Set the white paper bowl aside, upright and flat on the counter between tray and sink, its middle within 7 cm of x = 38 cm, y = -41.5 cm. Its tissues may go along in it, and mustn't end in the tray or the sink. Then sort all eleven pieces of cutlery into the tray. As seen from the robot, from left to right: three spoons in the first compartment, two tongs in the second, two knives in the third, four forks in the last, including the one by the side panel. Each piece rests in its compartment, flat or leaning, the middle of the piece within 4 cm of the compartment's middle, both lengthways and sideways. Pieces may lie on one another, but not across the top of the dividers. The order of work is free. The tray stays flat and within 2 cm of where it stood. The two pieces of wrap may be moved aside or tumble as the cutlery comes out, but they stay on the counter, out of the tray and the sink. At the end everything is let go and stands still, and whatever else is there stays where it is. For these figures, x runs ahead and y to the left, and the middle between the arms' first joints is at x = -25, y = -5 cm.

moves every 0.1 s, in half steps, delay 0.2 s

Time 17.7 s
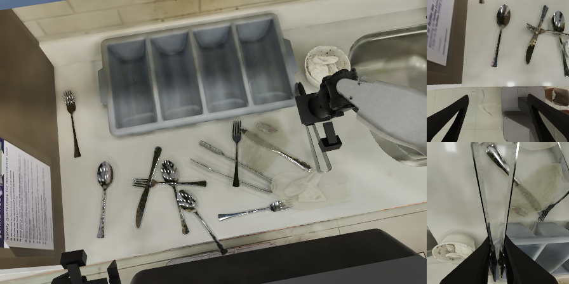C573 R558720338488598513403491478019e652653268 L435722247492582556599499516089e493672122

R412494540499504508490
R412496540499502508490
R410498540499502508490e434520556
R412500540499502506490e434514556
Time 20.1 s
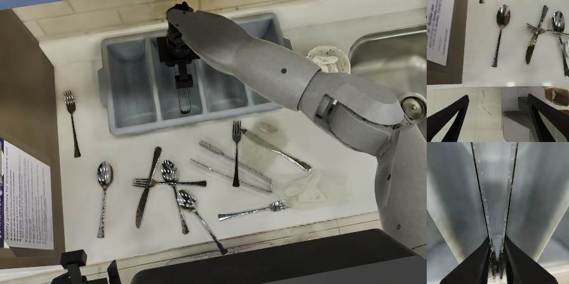C573 R478735378491599509402493483019e569664309 L435722247492582556599499516089e493672122

R494512511502502502539
R499504506502502498539
R498502502502502498531
R500502502502502498510e499492504
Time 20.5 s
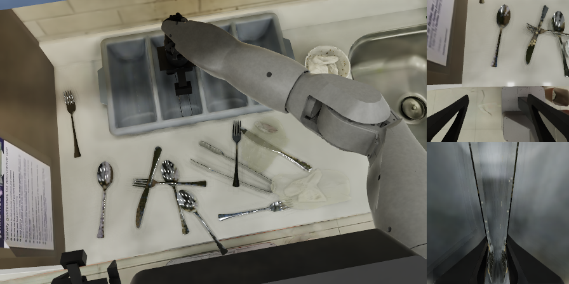C573 R477740379492599509402494483046e565663309 L435722247492582556599499516089e493672122

Re499492504
hold
hold
R500504498
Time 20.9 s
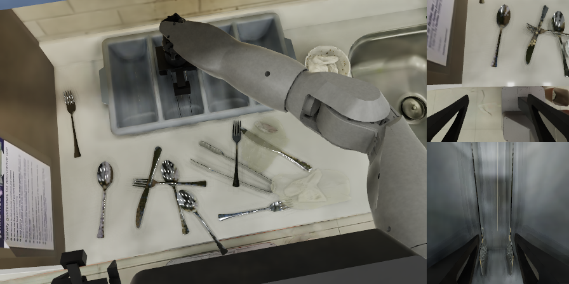C573 R477739380493599510402495483055e565662310 L435722247492582556599499516089e493672122

R500504498
hold
hold
R500482498502500502500
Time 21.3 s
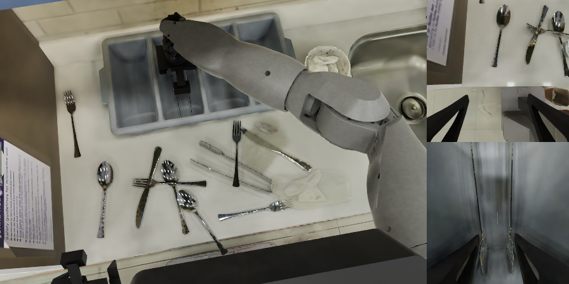C573 R477739380493599510401495484055e565662310 L435722247492582556599499516089e493672122

R501466494504498503500
R504440487508498503500
R510418485512502502500
R521418469510504502484
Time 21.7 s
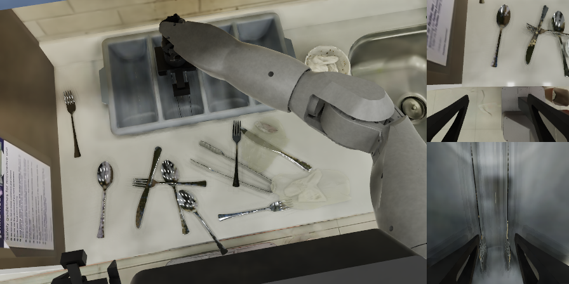C573 R477735377493599512402495483055e570661310 L435722247492582556599499516089e493672122

R532432454506504501484
R552460429498506498493e584492495
R569480410491508494500
R577490397489508494500
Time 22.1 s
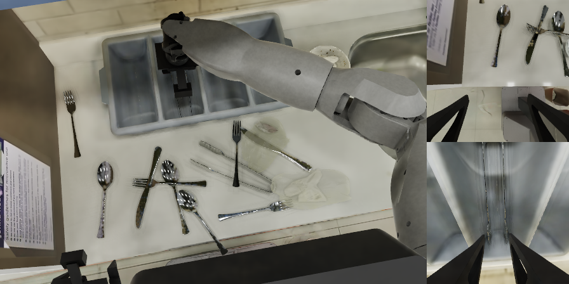C573 R481721370492598518401495486038e581659311 L435722247492582556599499516089e493672122

R578494395491510494500
R578506393490510496500
R580514393488510496500
R582524394488510496500
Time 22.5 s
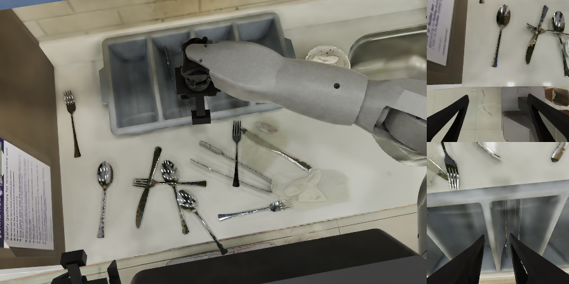C573 R495719350498599511400498493039e598660307 L435722247492582556599499516089e493672122

R582528394488510496500
R575532403490510496500e577496462
R567532414490508496500e566492466
R545518445494506499500
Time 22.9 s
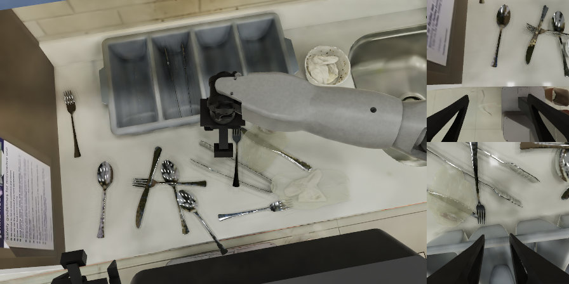C573 R510723329501600504400501501039e613662299 L435722247492582556599499516089e493672122

R527506468
R513504484
R503500492
hold
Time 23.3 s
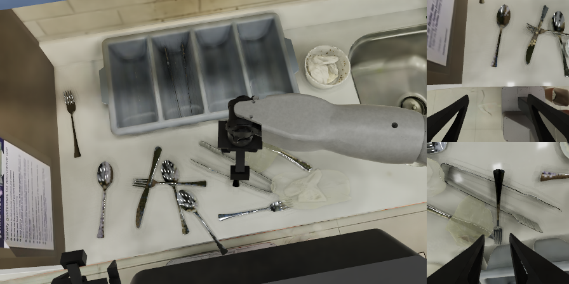C573 R519727318502600500400502504039e622662295 L435722247492582556599499516089e493672122

hold
hold
R497514483500506502488
R495530469500510502488
R496550453498510502494
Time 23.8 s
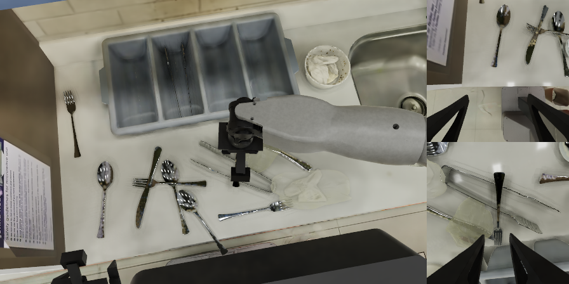C573 R518727317502600500400502505036e623662294 L435722247492582556599499516089e493672122

R495558446496508501500
R496558463496504501500
R495554483
R496542497e490508500
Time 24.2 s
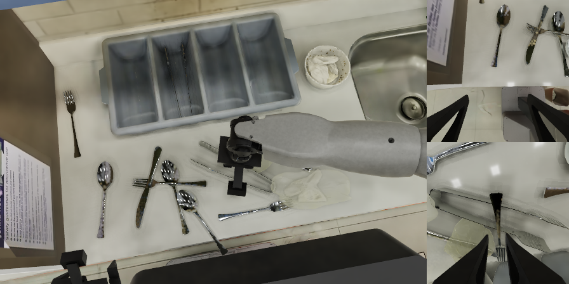C573 R518738308500600499401500512027e623666290 L435722247492582556599499516089e493672122

R498530500
R497516506502500500473
R495512505502502500473
R496508501500500500488
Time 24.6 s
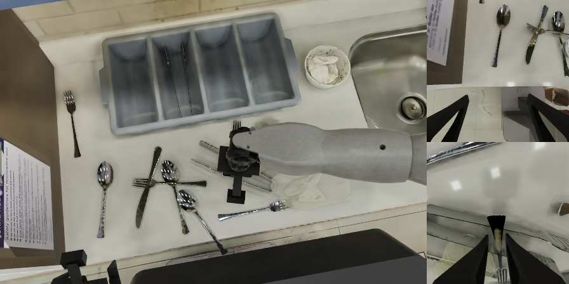C573 R518745308500600499401501512012e622669289 L435722247492582556599499516089e493672122

R496504501500500500490
R498502500500500500490
R498502500500500500490
R495490493500488500490
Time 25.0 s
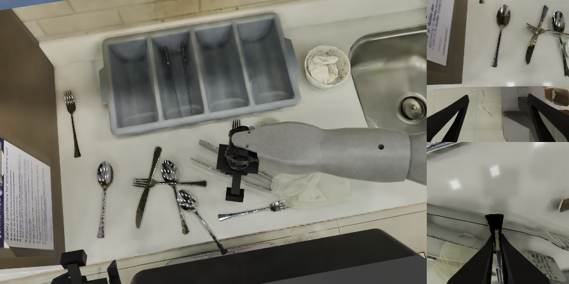C573 R518745308500600499401500513011e622669289 L435722247492582556599499516089e493672122

R492478489500476500490
R491476478498482500490
R490472476500494500490
R493474470
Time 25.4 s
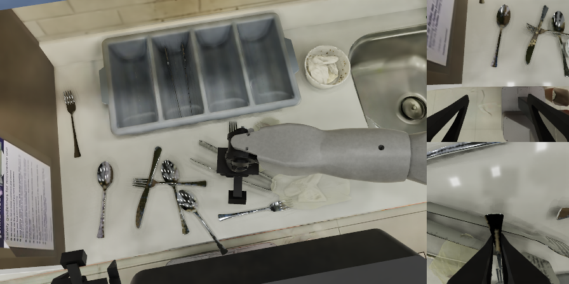C573 R517744306501600499400501503011e621668290 L435722247492582556599499516089e493672122

R498476465500500500490
R501462468502502500490
R503448472
R505446485502502500490
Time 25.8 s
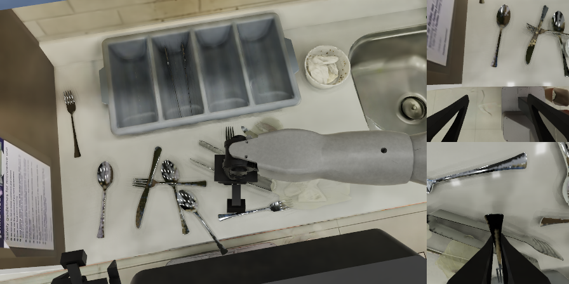C573 R516739300501600499400501503011e622668290 L435722247492582556599499516089e493672122

R502450498504502501490
R501470504
R502488500
R502496500
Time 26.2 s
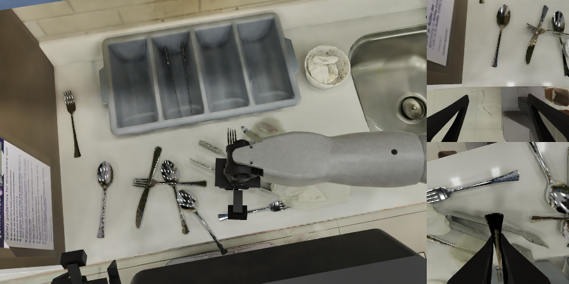C573 R516729297500600501400500504011e623666290 L435722247492582556599499516089e493672122

R504498501
hold
R511486522
R519474546502496500490
R532458588504492499490
R541450620504492499490
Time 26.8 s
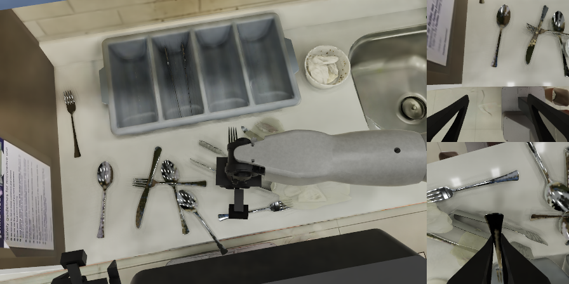C573 R517728298500600500400500503011e624664291 L435722247492582556599499516089e493672122

R546454641504492501490
R551464646504490501490e523440520
R551482646502490498490e511452520
R549490648502490498490
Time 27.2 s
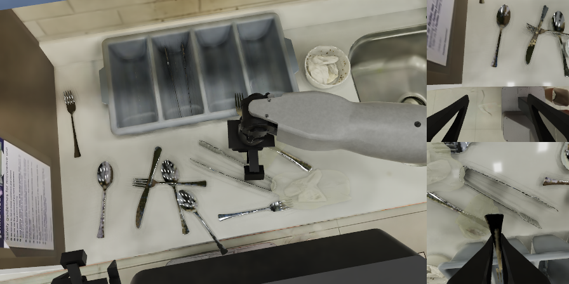C573 R526719324500600502400500495011e629654295 L435722247492582556599499516089e493672122

R545498647502492500490
R544506643500492500490
R535510623500492500490
R523510605500492502490
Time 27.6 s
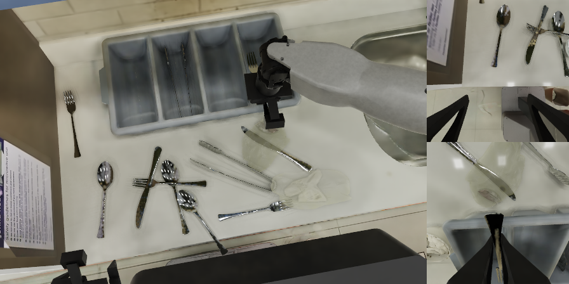C573 R536719350501600502401501489011e629648298 L435722247492582556599499516089e493672122

R509530566498494502490
R506554539
R498574512
R495592495496498497490
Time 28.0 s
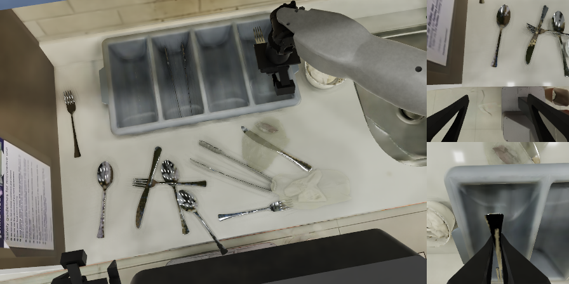C573 R541723369500600502401501486011e624648301 L435722247492582556599499516089e493672122

R496580489e475518504
R493560493e481506507
R493520505500498500514
R493494517504500503512
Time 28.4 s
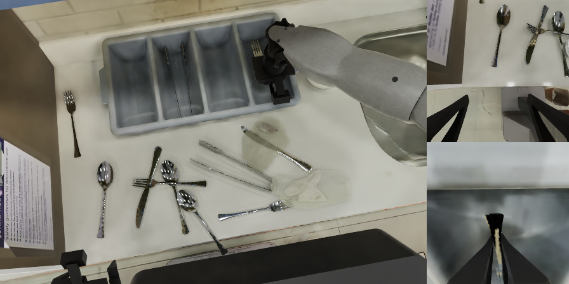C573 R542741368502600499401502484011e620653301 L435722247492582556599499516089e493672122

R492490509502500502509
R498498502e499490506
hold
R497496504
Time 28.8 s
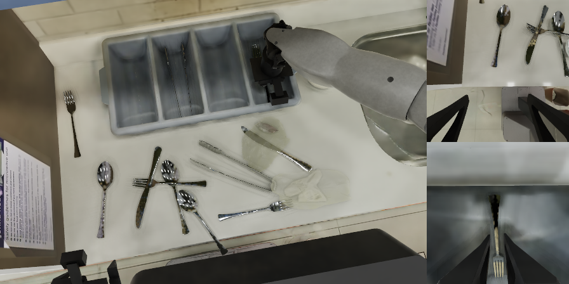C573 R541741369501600500401501484021e619653302 L435722247492582556599499516089e493672122

R495496503
hold
hold
R497478495502500500500
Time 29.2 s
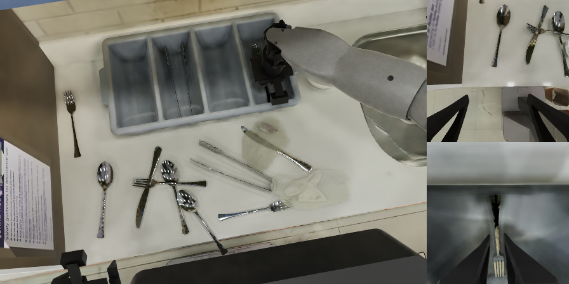C573 R541741369501600500401501484021e619652302 L435722247492582556599499516089e493672122

R497454493504502499500
R496424487507498497500
R504404488509496497500
R497418467510486500540
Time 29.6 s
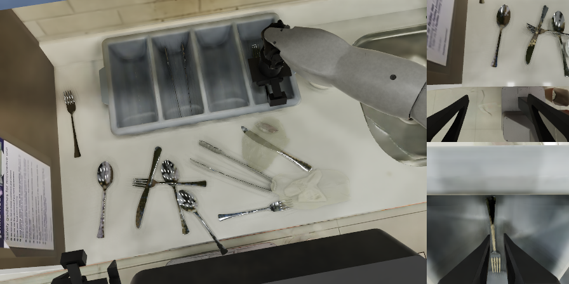C573 R539734367503600502401503483021e621649302 L435722247492582556599499516089e493672122

R490440450509476497540
R476470411507460497539
R466490383507448497520
R459504366506442501508
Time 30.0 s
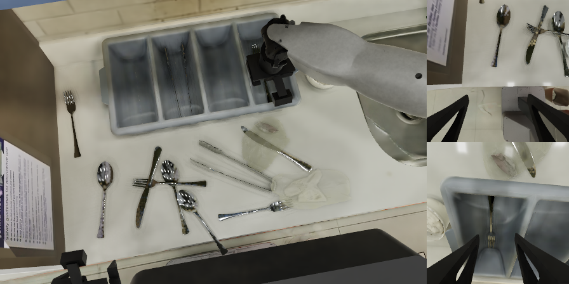C573 R536720358503599510405506468067e627644301 L435722247492582556599499516089e493672122

R463514364506442503500
R474520386503454505500
R481522408501464506500
R485522420501468506500e514504486
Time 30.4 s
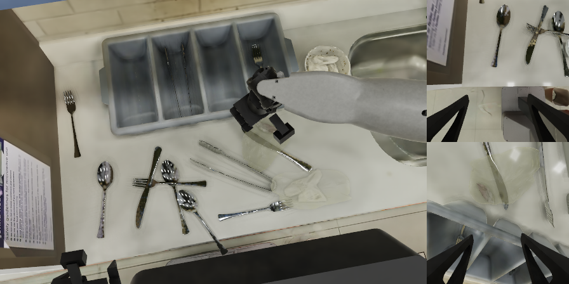C573 R526721333495599515425506434075e631646297 L435722247492582556599499516089e493672122

R485522419501468506500e512502490
R482522414499464506500
R477520415501464508500
R486522427499472506500
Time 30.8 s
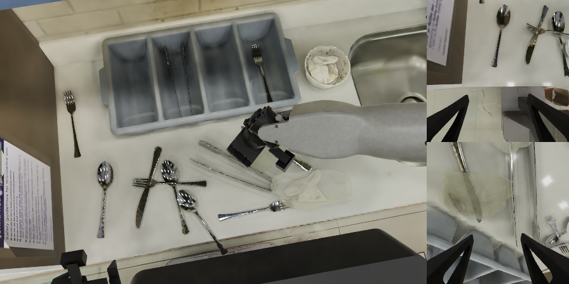C573 R522726318486598514442504418075e634648294 L435722247492582556599499516089e493672122

R494522438495480503500
R500508474498490500500
hold
R504498503
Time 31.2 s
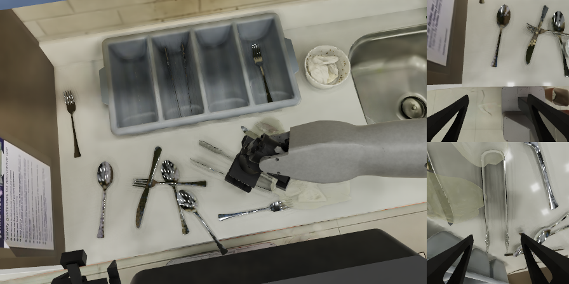C573 R519730305481598509455500410075e634651292 L435722247492582556599499516089e493672122

hold
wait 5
R486514510503502505500
R473526518505504509500
R466542521505504509500
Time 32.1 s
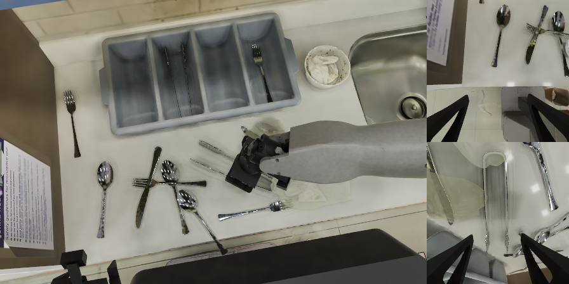C573 R519730307481598511456502410075e633652292 L435722247492582556599499516089e493672122

R463550514503504509500
R475554506499502506500
R488554496
R497548495
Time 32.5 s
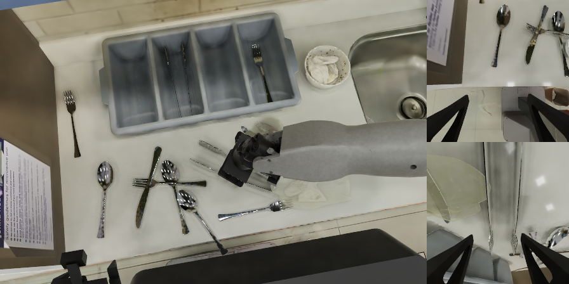C573 R514737311476596515453502412075e631655293 L435722247492582556599499516089e493672122

R496542497e492532485
R494522497500500502460e497528483
R497514491498500500460
R499506492498500500460
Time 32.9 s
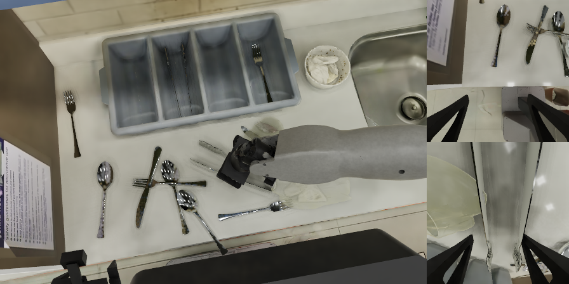C573 R513745312475596515453502412060e629659291 L435722247492582556599499516089e493672122

R497500495500500500461
R497500495500500500475
R496500497500500500478
R496500497500500502478
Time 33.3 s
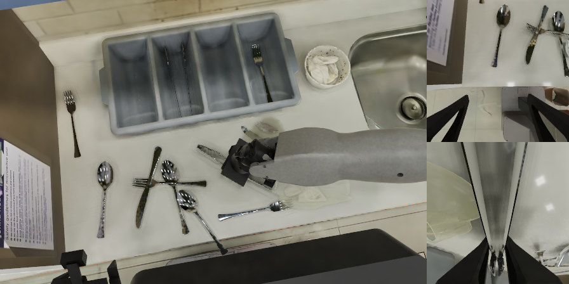C573 R513746311476596515453502412023e629660290 L435722247492582556599499516089e493672122

R496500497500500502478
R496498497
hold
R482498501
R467498503
R455488501
R456480497
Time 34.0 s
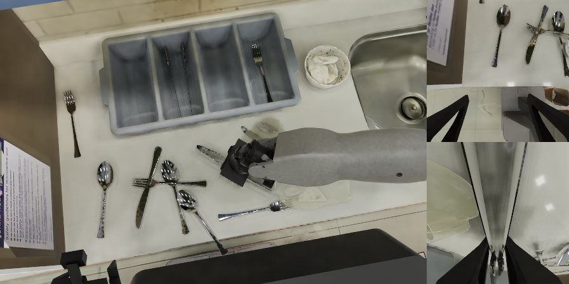C573 R511746311476596514453501412023e627661291 L435722247492582556599499516089e493672122

R465474492
R473472490
R482452489502500502490
R487434494504502503490
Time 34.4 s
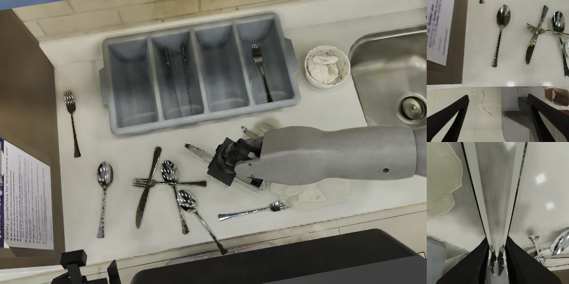C573 R504741310476596515453501412023e623662293 L435722247492582556599499516089e493672122

R490438496504502503490e505470517
R499452504506502503490e507466519
R502472511
R504488511
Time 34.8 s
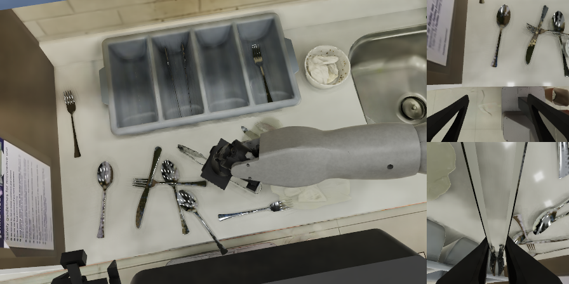C573 R501732307474595516452502412023e622661295 L435722247492582556599499516089e493672122

R503500505
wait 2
R501500504
R494486523500512500490
R487474542500524498490
R471458578502538498490
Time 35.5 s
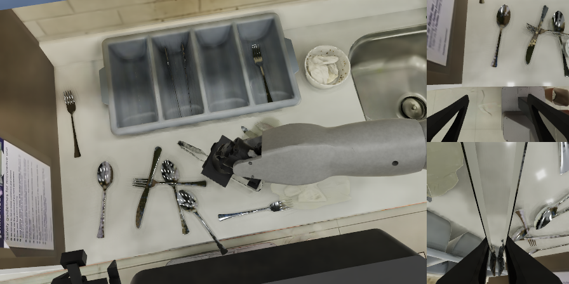C573 R502729309475595518449503414023e621658297 L435722247492582556599499516089e493672122

R455448600504546501490
R446450619504550503490e427486549
R443458627502550502490e421484550
R443470637499546504490
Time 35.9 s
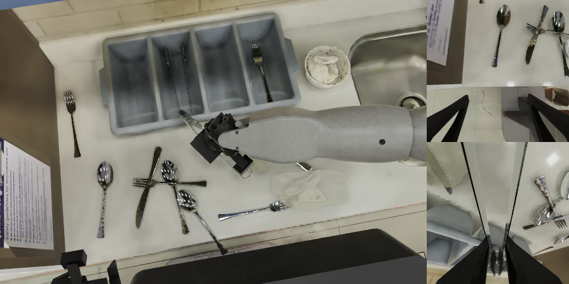C573 R498722325482595525427504432023e615658301 L435722247492582556599499516089e493672122

R441482636499544508490
R447500629497540508490
R448508621495536507490
R451510601495530507490
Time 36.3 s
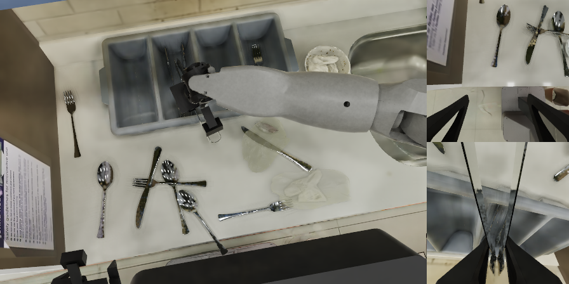C573 R489717352488595529408501460023e600657308 L435722247492582556599499516089e493672122

R455504588499526508490
R469518554500516502490
R479536527498510498490e452520496
R487558508499504494490e459528489
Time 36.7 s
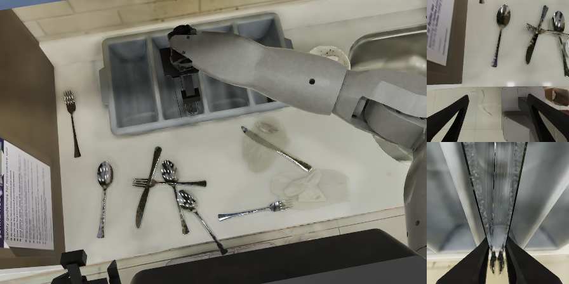C573 R481720374491595529402496482023e584659311 L435722247492582556599499516089e493672122

R491580494497502491490
R494574489497500493490
R493554493
R494524499500500500540
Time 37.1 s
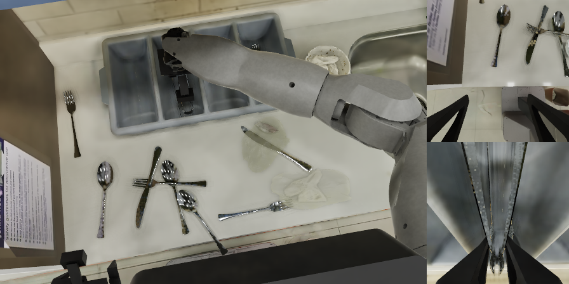C573 R481731375496596529401500485023e578662310 L435722247492582556599499516089e493672122

R493504503500500500540
R494496501500500500533
R498496502500500500512
hold
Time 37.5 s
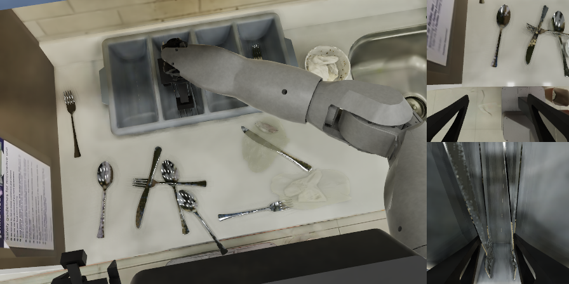C573 R480737374496596528401500484055e576665309 L435722247492582556599499516089e493672122

hold
hold
hold
R500476498
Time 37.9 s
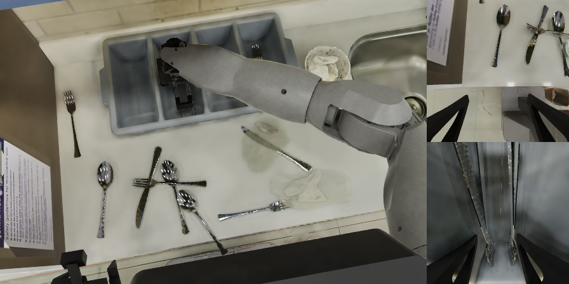C573 R479736374496596528401500484061e576664309 L435722247492582556599499516089e493672122

R499452494500500502500
R502428478497504506478
R513420468495510505478
R531448444489524502490
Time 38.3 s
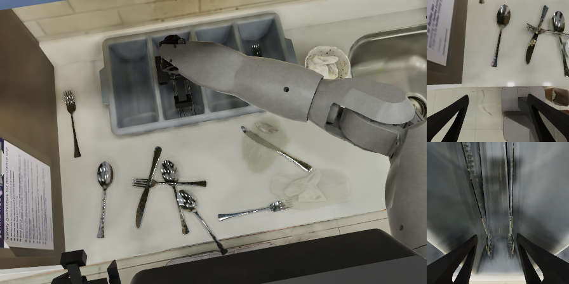C573 R479730372496596527401500485056e577663309 L435722247492582556599499516089e493672122

R542474426486532502500
R555496396479542505500
R567510373472552508500
R574516370472554510500
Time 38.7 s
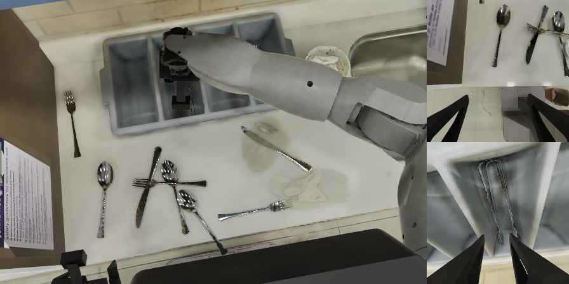C573 R485717362498598521400497505039e586663308 L435722247492582556599499516089e493672122

R573516374476550508500
R568516379478546509500e593512454
R564518383480542509500e592504456
R563516399485540508500
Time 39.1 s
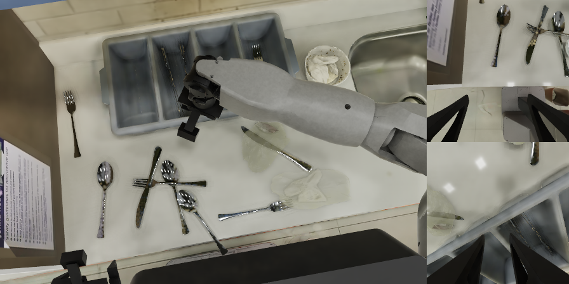C573 R498719336496600504410495543039e602670299 L435722247492582556599499516089e493672122

R557514408487538508500
R554522403487534506500
R552524403487530504500e572502445
R547522410487528504500e566498446
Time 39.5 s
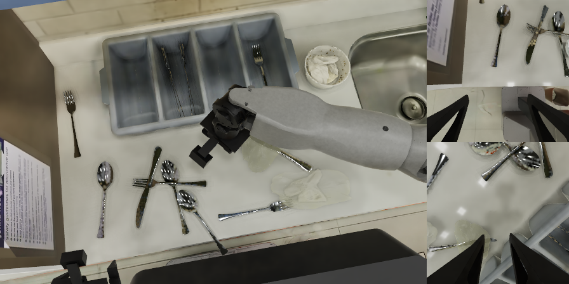C573 R508721317489599496426495567039e618672289 L435722247492582556599499516089e493672122

R547518423491526505500
R541516432493526505500
R541522424489524504500
R536522429489520504500
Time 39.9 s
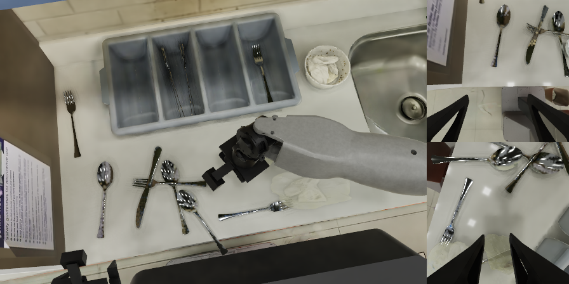C573 R517724301484598492442497581039e630673278 L435722247492582556599499516089e493672122

R535518433491518503500
R532516440493518503500e536514429
R529514446493516503500e532514428
R522514453495514503500e524512437
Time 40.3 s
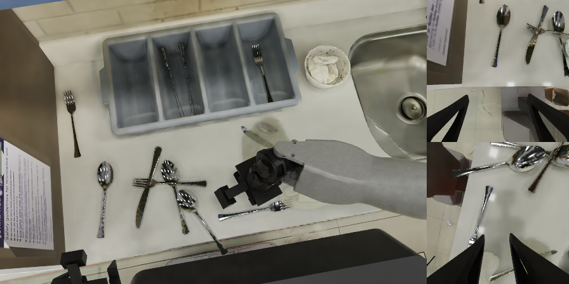C573 R523727288479597488454501589039e638674267 L435722247492582556599499516089e493672122

R519514457494510501500
R513510470496506501500
R506504487
R503500496
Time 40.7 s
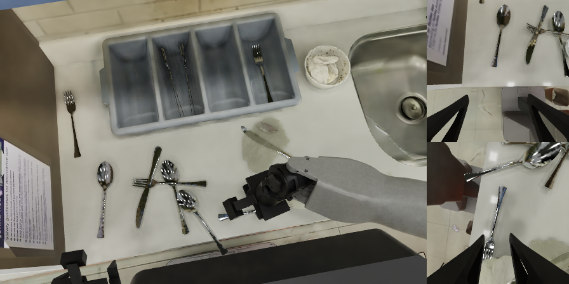C573 R527730281477596487461503592039e643676257 L435722247492582556599499516089e493672122

R501500494e500506488
Re498508489
R499502494
R497502491
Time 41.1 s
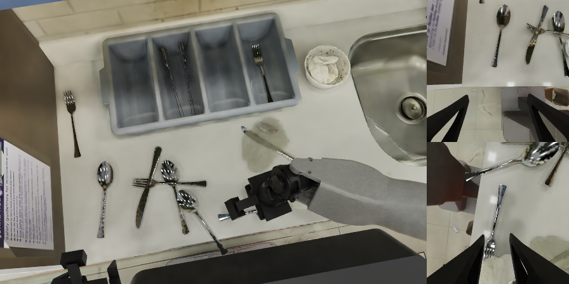C573 R528729281476596488463502593039e644676255 L435722247492582556599499516089e493672122

R497500493
R496498497
hold
hold
